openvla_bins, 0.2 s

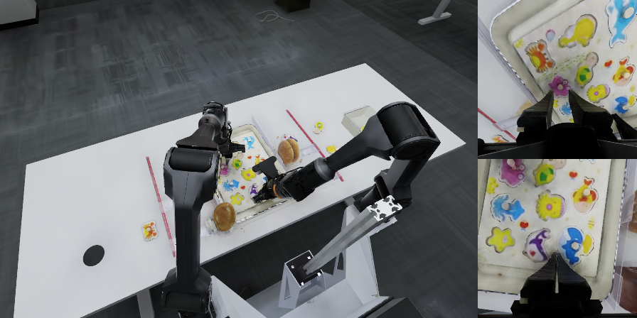R 98 108 807, -18 28 94, 84 -45 30, 0. L -60 8 843, 1 59 81, 100 -1 -1, 28. Camera 748, 0 -57 -82

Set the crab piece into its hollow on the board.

128 128 128 128 128 128 0 127 121 116 128 127 128 71
